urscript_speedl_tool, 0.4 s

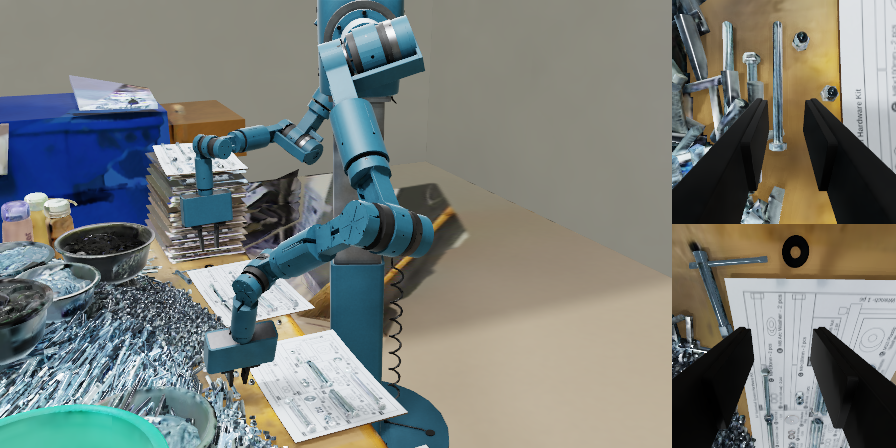R -369 771 1939, 1 100 0, 89 -1 45, 36. L -211 835 1325, -16 90 41, 93 -1 37, 23. Base. Camera 873, 0 34 94, 100 0 0

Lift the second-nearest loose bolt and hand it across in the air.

speedl(in_tool([0.000, 0.000, 0.000, 0.00, 0.00, 0.00]), a=5) # right
rq_move(133) # right
speedl(in_tool([0.006, 0.000, 0.025, 0.00, 0.01, -0.01]), a=5) # left
rq_move(183) # left
set_base([0.000, 0.000, 0.000])
